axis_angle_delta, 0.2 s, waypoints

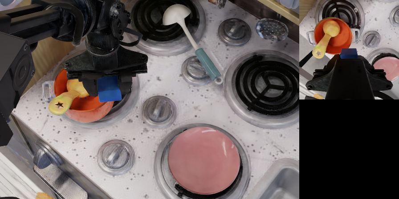R 240 93 115, 2 2 -100, 73 -68 0, 29. Camera 32 -158 667, 36 31 -88, 66 -75 0

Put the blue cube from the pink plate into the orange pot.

position: -0.2 1.6 -0.2; rotation: -0.20 0.20 -0.96 1.5; gripper: 0.0
